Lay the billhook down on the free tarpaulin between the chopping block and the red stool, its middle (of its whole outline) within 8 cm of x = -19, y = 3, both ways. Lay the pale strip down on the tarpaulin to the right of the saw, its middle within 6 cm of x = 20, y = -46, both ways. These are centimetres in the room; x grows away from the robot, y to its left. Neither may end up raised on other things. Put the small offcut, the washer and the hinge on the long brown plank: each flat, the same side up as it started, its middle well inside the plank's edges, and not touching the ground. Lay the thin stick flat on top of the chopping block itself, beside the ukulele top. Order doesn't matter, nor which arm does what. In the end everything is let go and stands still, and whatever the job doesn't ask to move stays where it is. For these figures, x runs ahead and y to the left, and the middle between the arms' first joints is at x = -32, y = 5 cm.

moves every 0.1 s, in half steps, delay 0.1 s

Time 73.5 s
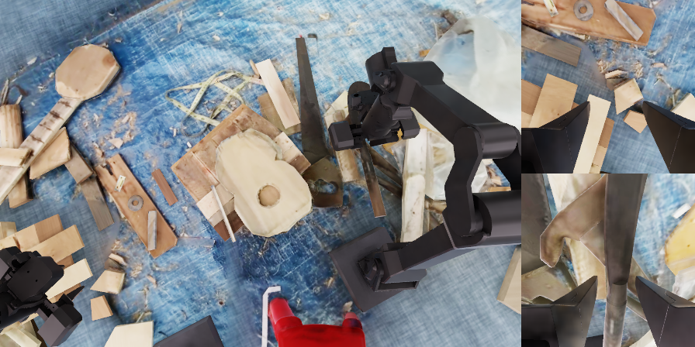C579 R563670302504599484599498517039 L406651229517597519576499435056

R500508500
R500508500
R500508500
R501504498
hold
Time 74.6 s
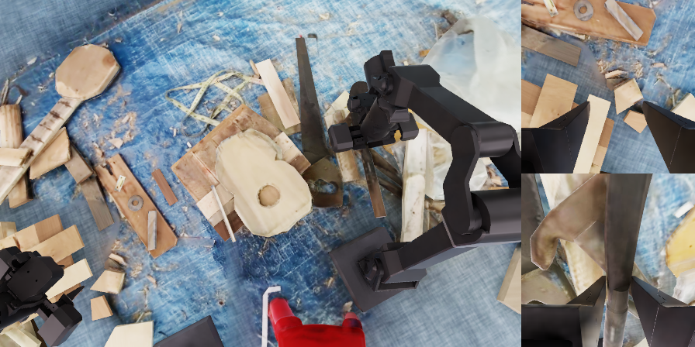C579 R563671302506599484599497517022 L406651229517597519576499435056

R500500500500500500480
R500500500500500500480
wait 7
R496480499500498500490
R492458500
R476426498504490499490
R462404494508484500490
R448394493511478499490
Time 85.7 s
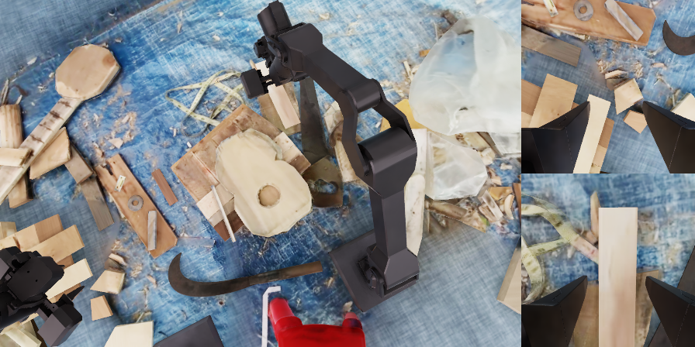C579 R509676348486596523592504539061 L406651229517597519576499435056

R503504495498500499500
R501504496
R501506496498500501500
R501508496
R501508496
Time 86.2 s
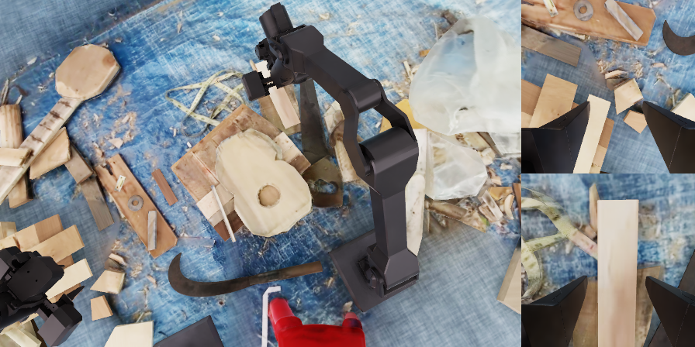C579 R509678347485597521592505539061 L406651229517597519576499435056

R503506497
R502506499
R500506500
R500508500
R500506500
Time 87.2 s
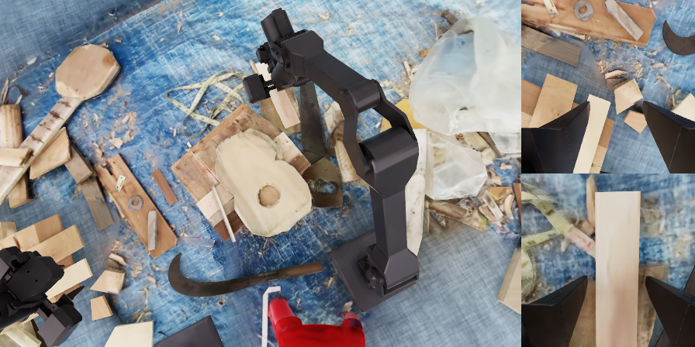C579 R510680346485596522592505539061 L406651229517597519576499435056

hold
hold
hold
R500500500500500500472
R500498500500500500472
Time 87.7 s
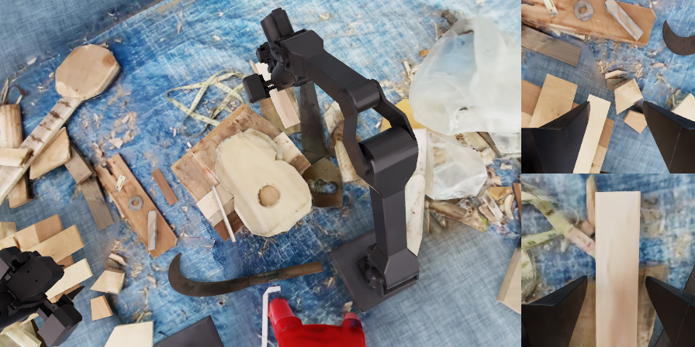C579 R510680347485597522592505539054 L406651229517597519576499435056

R500498500500500500486
R500498500500500500493
R500498500500500500493
R498498499500500500493
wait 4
R504482501
R504462501
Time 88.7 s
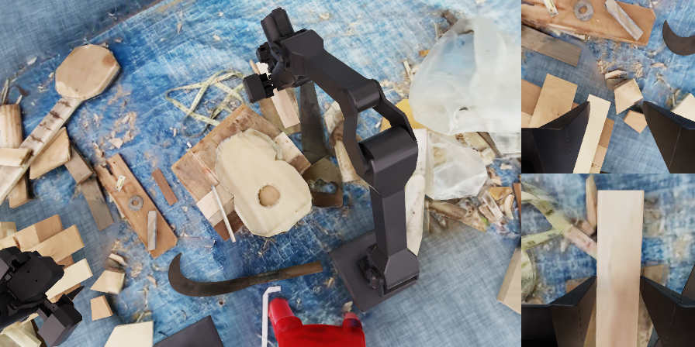C579 R510680346485597521592506539040 L406651229517597519576499435056

R529460514502502501490
R553466526504502499490
R587484539504506499490
R603492548506506500490
R614502553506506500490
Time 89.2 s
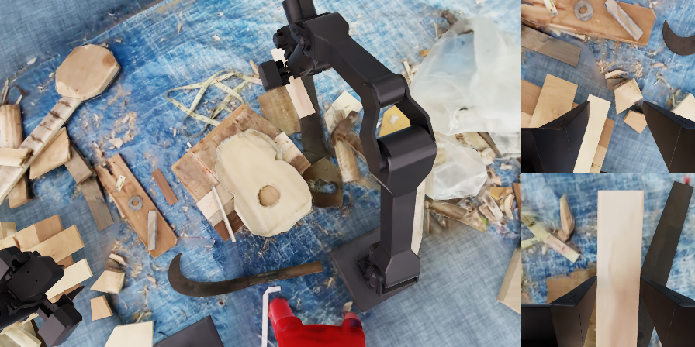C579 R522672352486596524593504537040 L406651229517597519576499435056

R614504555507506498490
R614508553507508498490
R614508553507508498490
R607508551504506499490
R597510546504504499490
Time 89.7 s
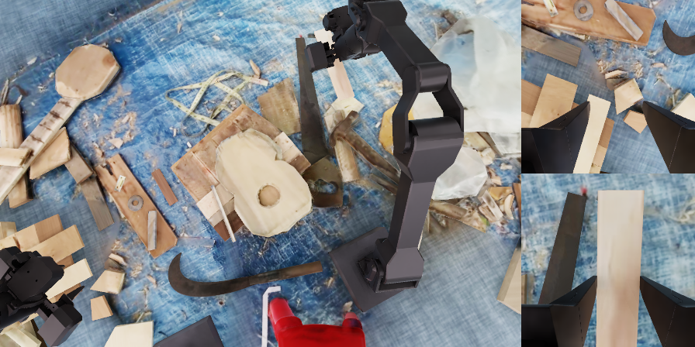C579 R553674367489595531595501530040 L406651229517597519576499435056

R575512536
R555516527502502501490
R535518517
R522520510498502499490
R509520504
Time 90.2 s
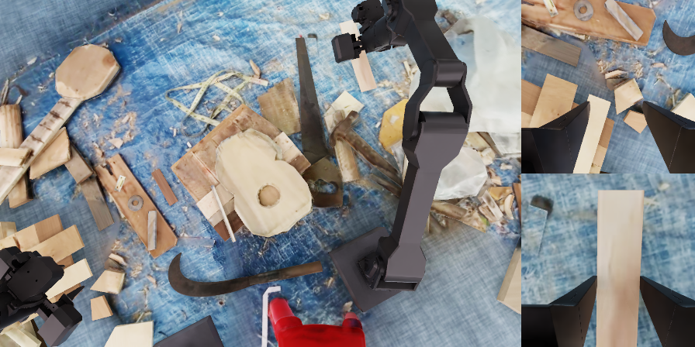C579 R566678373489594532596501529040 L406651229517597519576499435056

R502518501496500499490
R500512500
R502510501
R501508498500500500504
R501506498
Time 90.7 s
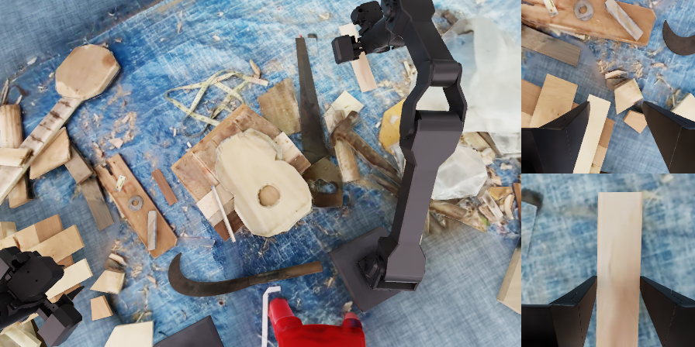C579 R566680374489595531596501529040 L406651229517597519576499435056

R501504498498500499490
hold
hold
R502502501500500500504
hold
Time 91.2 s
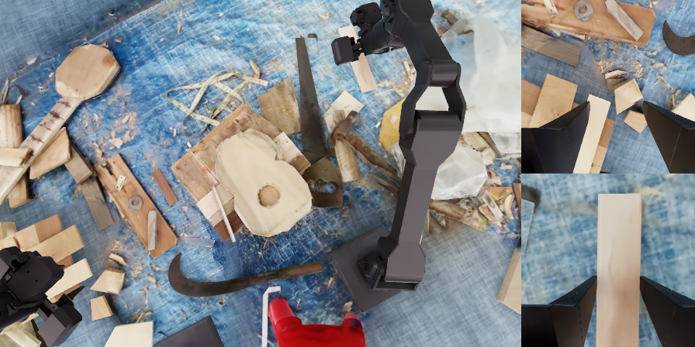C579 R566681374490595530596501529040 L406651229517597519576499435056

R500500500500500500490
R500500500500500500521
R500500500500500500522
R500484500502500501516
R501470498
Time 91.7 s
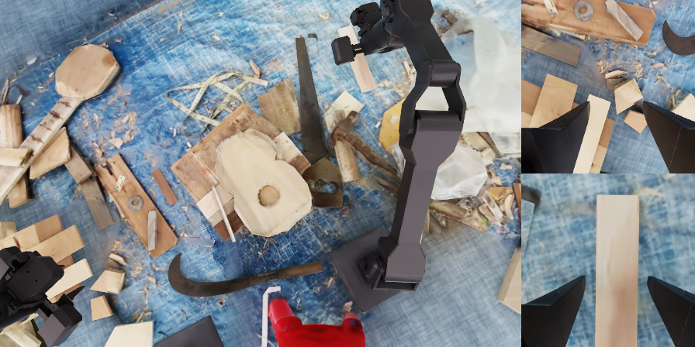C579 R566681374490595530596501529062 L406651229517597519576499435056

R499440481502500501500
R497418466504502501500
R496416445502502501500
R495424433498500499500
R497442439
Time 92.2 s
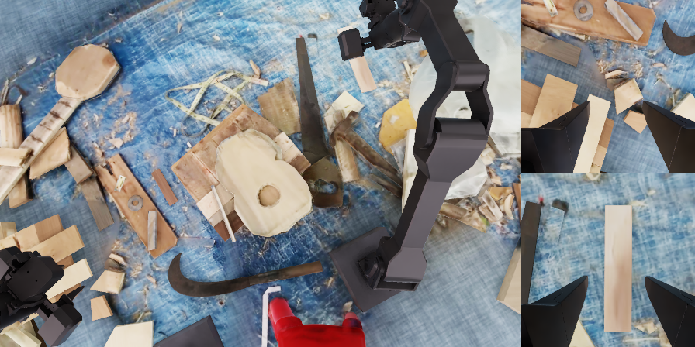C579 R566664366489594532596501528059 L406651229517597519576499435056

R496456451498498499500
R498472467498500501500
R498480475
R497490487
R499496496
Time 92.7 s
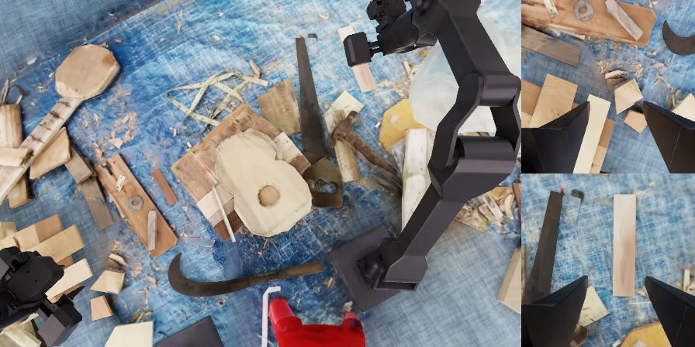C579 R566655356489595530596502529059 L406651229517597519576499435056

hold
hold
hold
hold
hold
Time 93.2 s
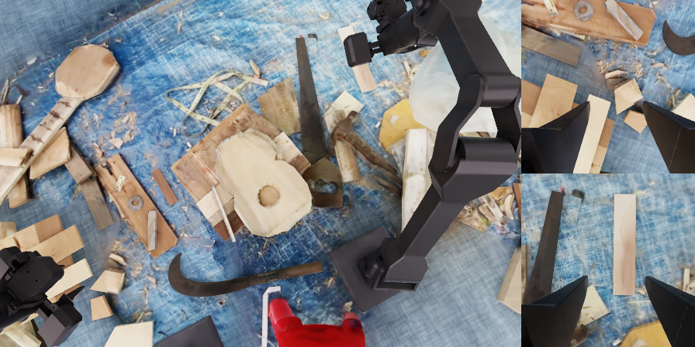C579 R566655356489595530596502529059 L406651229517597519576499435056

hold
hold
hold
hold
hold
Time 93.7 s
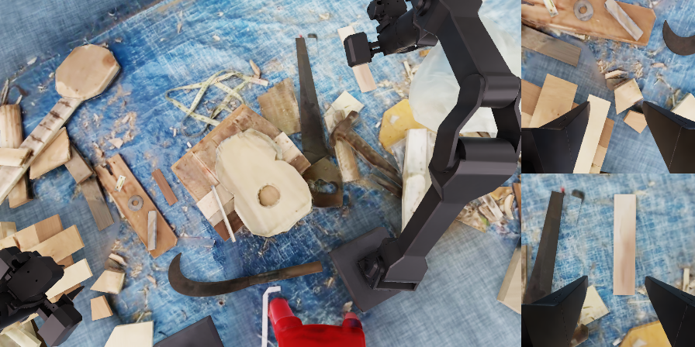C579 R566655356489595530596502529059 L406651229517597519576499435056

hold
hold
hold
hold
hold
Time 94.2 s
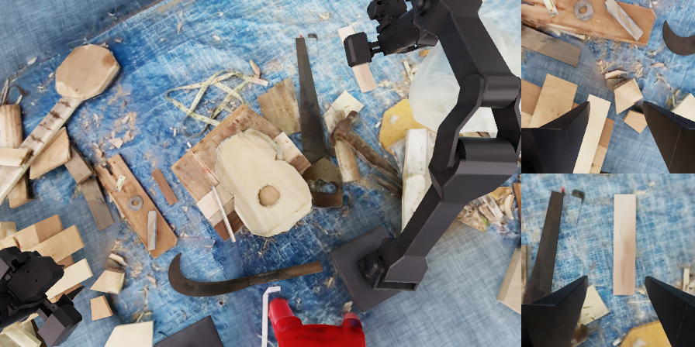C579 R566655356489595530596502529059 L406651229517597519576499435056

done
